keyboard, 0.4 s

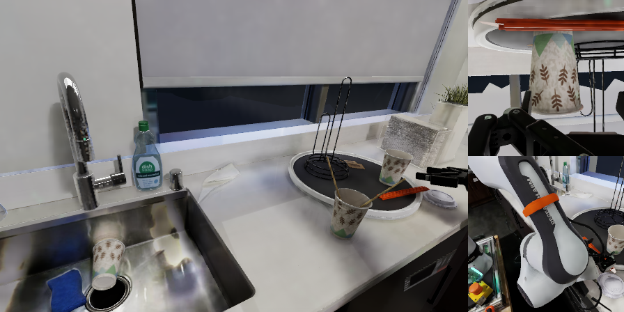R 631 340 695, -55 28 79, -82 -5 -56, 88. Camera 446, 2 41 91, 100 -6 0

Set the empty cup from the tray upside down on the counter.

> a1 r1
